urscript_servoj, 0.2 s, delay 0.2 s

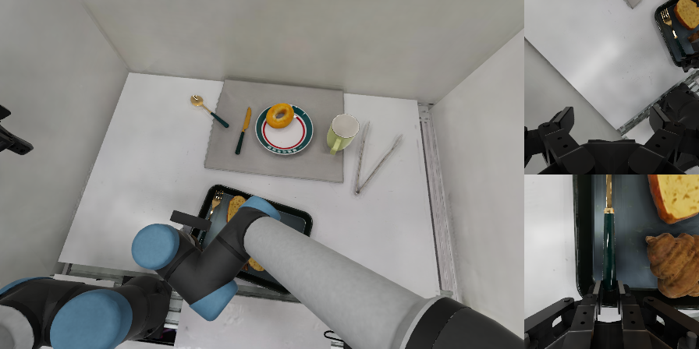R joints -122 -71 119 -139 -90 67, 156 187 48, 0 1 -100, -16 -99 -1, 16. L joints -181 -114 103 -77 -90 40, 305 438 407, -1 -1 -100, -65 -76 1, 85. Camera 151 1 765, 34 4 -94, 12 -99 0
servoj([-2.1351, -1.2306, 2.0846, -2.4330, -1.5692, 1.1631]) # right
rq_move(207) # right
servoj([-3.1511, -1.9976, 1.7910, -1.3490, -1.5780, 0.6988]) # left
rq_move(0) # left

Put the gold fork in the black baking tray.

servoj([-2.1343, -1.2006, 2.0944, -2.4666, -1.5696, 1.1634]) # right
rq_move(254) # right
